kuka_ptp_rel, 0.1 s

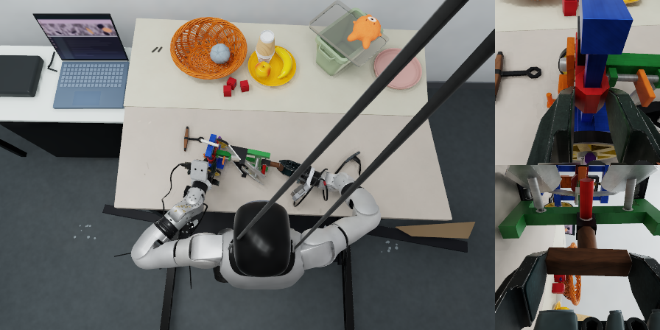R joints -51 -65 74 17 -45 -39 -53, 276 -75 85, 37 93 1, 0 -1 100, 59. L joints 2 70 -12 -42 -71 15 30, 289 157 84, 90 -23 -36, -22 -97 7, 22. Camera -37 39 1046, 31 0 -95, 1 -100 1

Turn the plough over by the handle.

R: PTP_REL {A1 0.04, A2 -0.03, A3 -0.08, A4 -0.09, A5 -0.10, A6 -0.02, A7 -0.16}
R: GRIP(18.8)
L: PTP_REL {A1 -0.04, A2 -0.16, A3 -0.17, A4 0.03, A5 -0.08, A6 -0.09, A7 -0.04}
L: GRIP(40.4)
